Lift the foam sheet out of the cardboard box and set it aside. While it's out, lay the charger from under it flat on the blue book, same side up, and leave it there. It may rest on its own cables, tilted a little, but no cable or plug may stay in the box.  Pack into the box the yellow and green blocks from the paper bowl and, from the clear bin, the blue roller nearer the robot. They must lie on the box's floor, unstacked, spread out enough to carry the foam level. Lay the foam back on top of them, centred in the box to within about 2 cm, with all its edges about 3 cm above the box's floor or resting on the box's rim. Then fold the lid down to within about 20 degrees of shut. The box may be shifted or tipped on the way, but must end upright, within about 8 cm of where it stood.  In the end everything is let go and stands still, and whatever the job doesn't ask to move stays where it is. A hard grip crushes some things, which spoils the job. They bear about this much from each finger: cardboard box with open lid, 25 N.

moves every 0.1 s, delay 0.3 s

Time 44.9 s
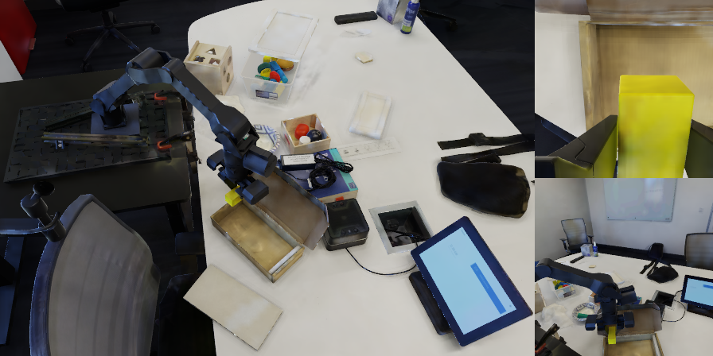C552 R481728409500600500569500428027

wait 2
R500517500
R500534499
R499549499
R499555498500499500500
R500548499
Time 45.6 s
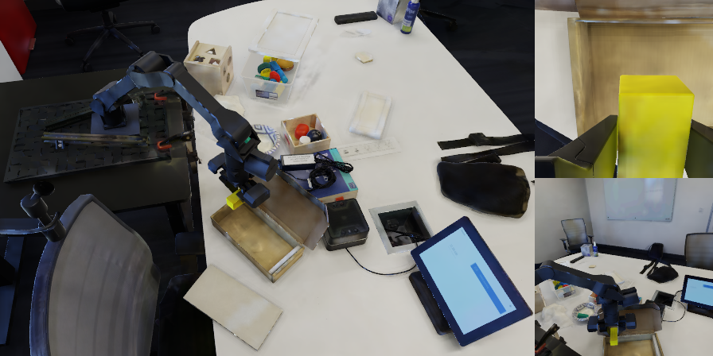C552 R481731409500600500569500428027

R500539499
R501526499
R500519500
R500509500
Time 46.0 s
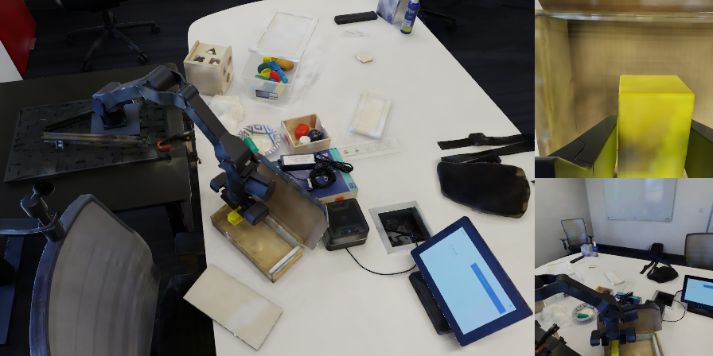C552 R481751408500600500570500429027

R500503500
R500500500500500500517
R500500500500500500517
R500500500500500500511
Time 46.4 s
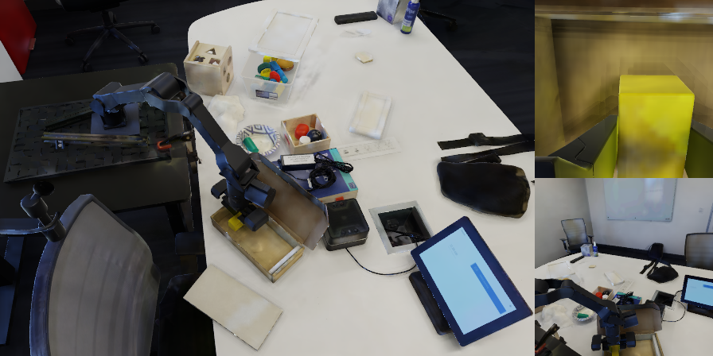C552 R481757408500600500570500429027

hold
hold
hold
hold
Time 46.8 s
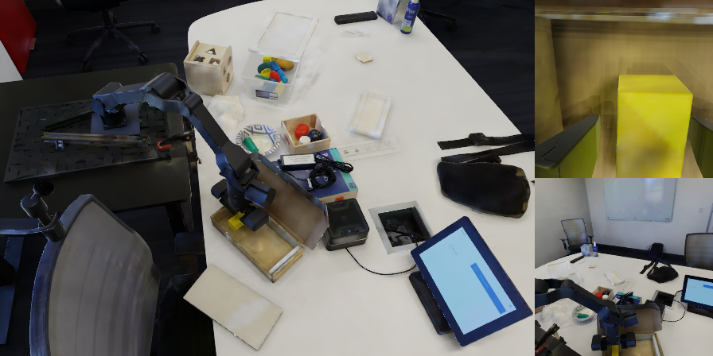C552 R481757408500600500570500429045

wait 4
R500484500
R499467500
R498455503
R496451506
R490455516
R485460525
